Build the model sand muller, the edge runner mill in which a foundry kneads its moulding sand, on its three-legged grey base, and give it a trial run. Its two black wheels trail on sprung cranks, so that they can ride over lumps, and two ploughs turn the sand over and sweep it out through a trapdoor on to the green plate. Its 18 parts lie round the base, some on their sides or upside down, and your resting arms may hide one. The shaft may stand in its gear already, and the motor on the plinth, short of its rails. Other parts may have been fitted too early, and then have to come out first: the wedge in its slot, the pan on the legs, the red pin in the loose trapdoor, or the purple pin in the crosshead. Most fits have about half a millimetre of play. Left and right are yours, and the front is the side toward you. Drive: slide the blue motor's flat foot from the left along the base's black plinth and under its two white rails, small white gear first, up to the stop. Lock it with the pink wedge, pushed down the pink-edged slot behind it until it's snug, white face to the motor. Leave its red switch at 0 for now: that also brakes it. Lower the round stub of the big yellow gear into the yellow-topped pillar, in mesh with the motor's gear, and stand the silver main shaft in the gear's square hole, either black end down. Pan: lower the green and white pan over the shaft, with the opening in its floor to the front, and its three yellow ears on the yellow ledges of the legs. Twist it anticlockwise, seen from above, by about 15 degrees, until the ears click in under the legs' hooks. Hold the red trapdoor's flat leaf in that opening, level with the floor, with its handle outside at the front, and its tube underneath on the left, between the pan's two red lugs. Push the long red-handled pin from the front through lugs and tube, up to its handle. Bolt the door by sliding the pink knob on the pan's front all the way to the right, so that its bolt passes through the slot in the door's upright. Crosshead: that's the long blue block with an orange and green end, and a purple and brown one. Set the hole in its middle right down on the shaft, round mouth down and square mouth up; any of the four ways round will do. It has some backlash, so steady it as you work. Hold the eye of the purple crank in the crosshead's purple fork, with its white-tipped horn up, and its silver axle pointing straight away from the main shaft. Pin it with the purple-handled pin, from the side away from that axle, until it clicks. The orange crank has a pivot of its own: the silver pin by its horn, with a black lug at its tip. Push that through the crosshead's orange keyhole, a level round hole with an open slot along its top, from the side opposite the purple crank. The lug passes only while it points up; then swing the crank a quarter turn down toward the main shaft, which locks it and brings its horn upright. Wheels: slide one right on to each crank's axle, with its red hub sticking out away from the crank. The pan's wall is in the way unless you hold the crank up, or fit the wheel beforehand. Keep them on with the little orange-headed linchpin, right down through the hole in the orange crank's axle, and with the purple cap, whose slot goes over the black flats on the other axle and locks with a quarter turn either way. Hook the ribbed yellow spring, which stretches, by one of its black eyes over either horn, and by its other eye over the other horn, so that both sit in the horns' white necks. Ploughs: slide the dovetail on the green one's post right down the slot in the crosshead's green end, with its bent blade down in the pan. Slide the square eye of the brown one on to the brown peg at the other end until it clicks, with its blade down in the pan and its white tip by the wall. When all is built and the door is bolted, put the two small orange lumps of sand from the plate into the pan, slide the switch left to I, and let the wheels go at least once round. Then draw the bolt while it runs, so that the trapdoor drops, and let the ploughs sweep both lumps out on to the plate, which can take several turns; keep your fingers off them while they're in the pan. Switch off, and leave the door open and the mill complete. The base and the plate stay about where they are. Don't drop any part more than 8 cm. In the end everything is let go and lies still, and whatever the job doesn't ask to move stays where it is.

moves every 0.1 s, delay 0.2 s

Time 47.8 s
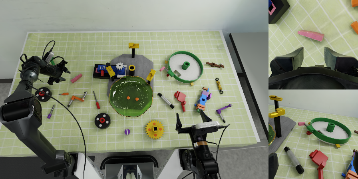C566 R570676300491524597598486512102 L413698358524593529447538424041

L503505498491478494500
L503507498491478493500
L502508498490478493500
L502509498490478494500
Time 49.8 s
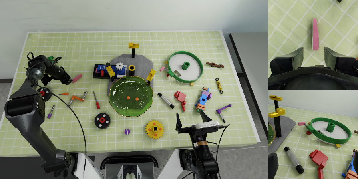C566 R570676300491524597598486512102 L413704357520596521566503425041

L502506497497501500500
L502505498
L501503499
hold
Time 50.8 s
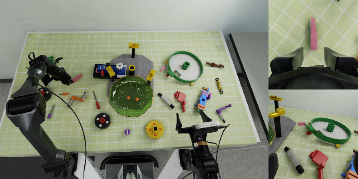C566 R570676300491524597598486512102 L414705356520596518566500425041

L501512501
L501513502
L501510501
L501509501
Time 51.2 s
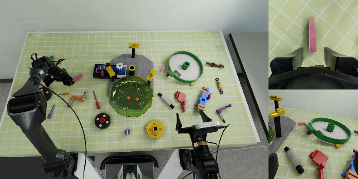C566 R570676300491524597598486512102 L415709356520596517566500425041

L502509501
L502511502
L502511502
L502508502
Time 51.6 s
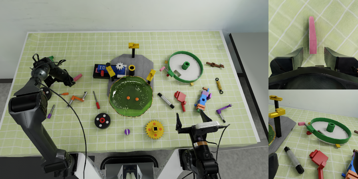C566 R570676300491524597598486512102 L415711356520597517566500425041

L502505501
L502503501
L501502501
L501502500
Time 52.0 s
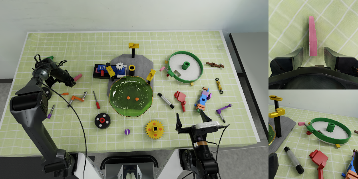C566 R570676300491524597598486512102 L415713357519597517566500425041

L501502500
L501502500
hold
hold
L500500500500499500460
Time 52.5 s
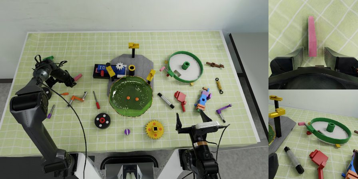C566 R570676300491524597598486512102 L416713357520596517566500425041

L500500500500499501460
L500499500500499501475
L500499500500500500486
L500499500500500500486
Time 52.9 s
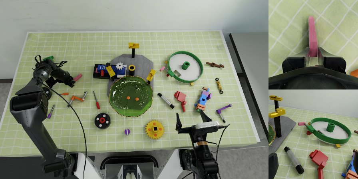C566 R570676300491524597598486512102 L416714357520596518567500425015

L499499500500500501486
hold
hold
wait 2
R491482504495495498500 L500486501
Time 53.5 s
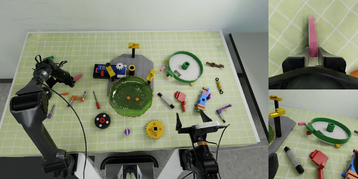C566 R570676300491524597598486512102 L416714357520596518567500426015

R482464509489490495500 L500473501501501501490
R477457514488487494500 L501472505505504502490
R476461517489486494500 L503474509508507504490
R477470516490487495500 L504480512509509504490
R476475518491487495500 L505485513510512505490
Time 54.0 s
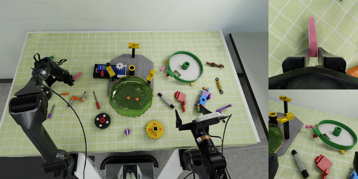C566 R565665303483533593596484523102 L416709357518596519566503425015

R475476521491486496500 L504486515512513506490
R475478522492486496500 L504486515513513507490
R473480524493484497500 L505486515513512507490
R472483526493484498500 L505486514512512507490
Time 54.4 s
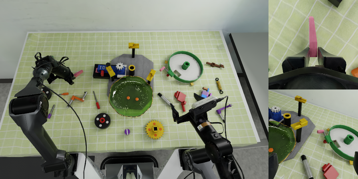C566 R556655309472543586590482539102 L418705361516595526556513418015

R472485526494484498500 L505486514512512507490
R471487527494484498500 L505485514512512508490
R470490529495484499500 L505485514512512508490
R469492529495484499500 L505484514512512508490
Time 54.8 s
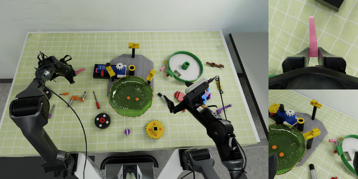C566 R547649318459550576582484555102 L421703364514593535544526414015

R468495529496484500500 L504484513512512508490
R467498529496484501500 L504483513512512509490
R467500530496483501500 L505482513513512509490
R477499519498488501500 L503485510510508506490
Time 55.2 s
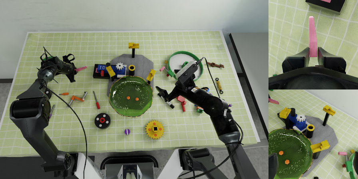C566 R538647328448555566572487568102 L423700368511590543530538413015

R477502518498488502500 L503485510510508507490
R473505522498487502500 L503484511510508507490
R468506527498485503500 L505482512512510509490
R477505518498489502500 L503484510509508507490
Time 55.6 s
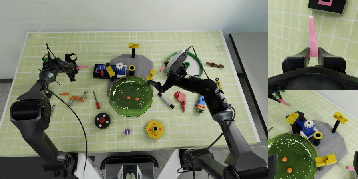C566 R530648336439556556563490577102 L425697370510586550519547414015

R477507517499488503500 L503483509510508507490
R474509520499487503500 L503482509510509508490
R469512525499485504500 L505479511512510509490
R477509516499489503500 L503482509510507507490
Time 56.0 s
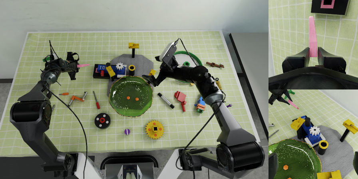C566 R522650344432556547553494585102 L426694373508583555507555417015

R477511515500489504500 L504482509510507507490
R474513517500488505500 L504481509511508508490
R470516522500486506500 L506479510512509510490
R478512514500490505500 L503481509510507508490
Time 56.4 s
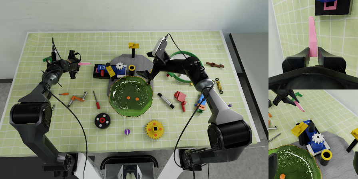C566 R514655352425554539544496590102 L428691375507579561495562421015

R478513513501490506500 L504480508510506507490
R475516515502489507500 L504479508511507509490
R471520519502487508500 L505477509512508511490
R479514512501490506500 L503481508510507508490
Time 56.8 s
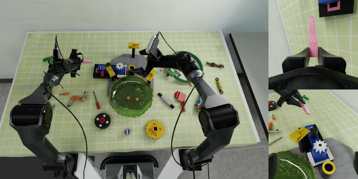C566 R507661359419550530534499594102 L431688376507574567484567428015

R488505503501494504500 L504478508512508510490
R494497497501496502500 L507474508514510513490
R496494497501497502500 L510469509516511515490
R496495496501497502500 L511466509518511517490
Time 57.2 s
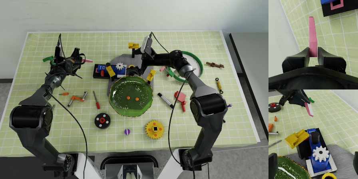C566 R501668363415546524527500596102 L433684378506568573471571436015

R496496496 L510466508518511519490
R497497497 L510466507518511519490
R498498498 L511467505518510519490
L511467504518509520490
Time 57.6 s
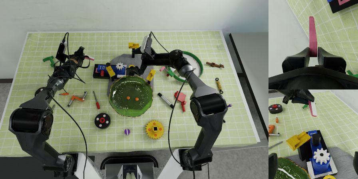C566 R500666362414545523526500597102 L437677380505558581450572452015

L510468503518507521490
L509469502518506520490
L508470500518506520490
L508471499517506520490
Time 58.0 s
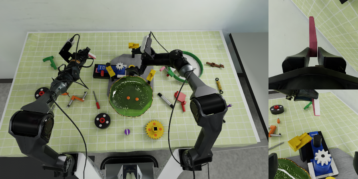C566 R500666362413544522525500597102 L442671381505546589430565471015

L509473498517506521490
L509475498516506522490
L509481497515506523490
L509486496514505524490
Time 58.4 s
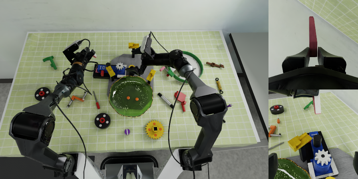C566 R500666362413544522525500597102 L445666380504533594416552485015

L509499495512505524490
L509511495509504525490
L506525496505503522490
L504535497501503520490
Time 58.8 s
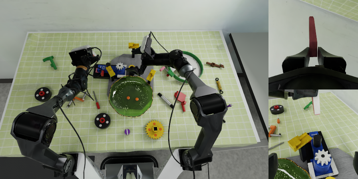C566 R500666362413544522525500597102 L449665378504524597405530497015

L502537498499502516490
L501524499500501511490
L501518500501501508490
L500515500501501507490
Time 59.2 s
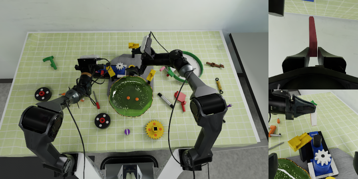C566 R500666362413544522525500597102 L451677376504526596401510501015

L499516501501500506490
L499515501501500505490
L499509501502500504490
L499508501502500503490
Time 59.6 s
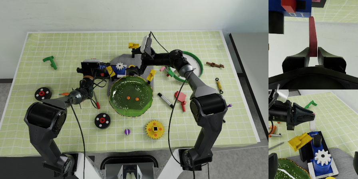C566 R500666362413544522525500597102 L452684375503528596400504502015

L499511501
L499513501
L498516500
L498519499498500502490
